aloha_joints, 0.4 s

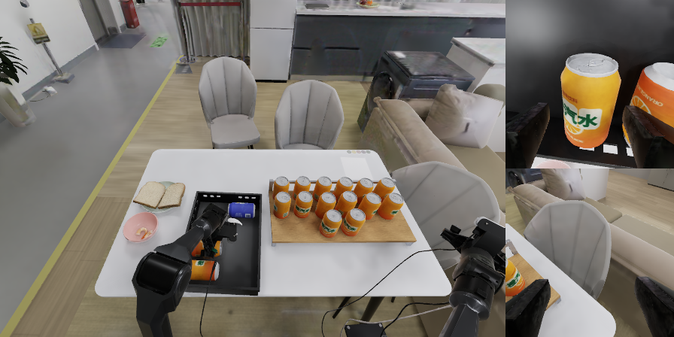R joints -45 62 -50 0 18 0, 247 -543 291, 61 -67 -44, -73 -69 4, 83. L joints -16 104 -69 15 59 63, 338 237 74, 8 23 -97, -100 -2 -9, 75. Camera -82 75 895, 70 0 -71, 1 -100 1
[-0.275, 1.810, -1.198, 0.261, 1.027, 1.099, 0.90, -0.785, 1.083, -0.867, -0.007, 0.311, 0.006, 1.00]

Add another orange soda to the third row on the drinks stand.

[-0.268, 1.891, -1.217, 0.262, 1.026, 1.123, 0.88, -0.785, 1.083, -0.867, -0.007, 0.311, 0.006, 0.99]
